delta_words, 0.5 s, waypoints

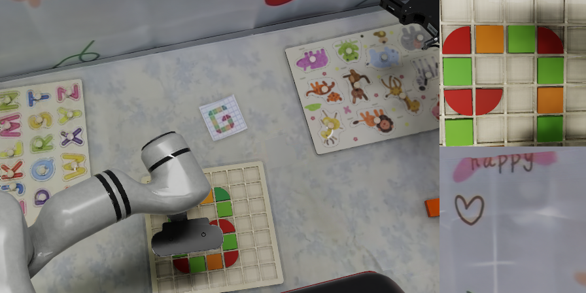R 283 737 475, -46 24 85, 88 2 47, 64. L -84 947 180, -9 99 7, -99 -8 -13, 23. Camera 976, 0 96 28, 100 0 0

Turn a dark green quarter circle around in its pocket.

L down 7 tipaway 0 close 3
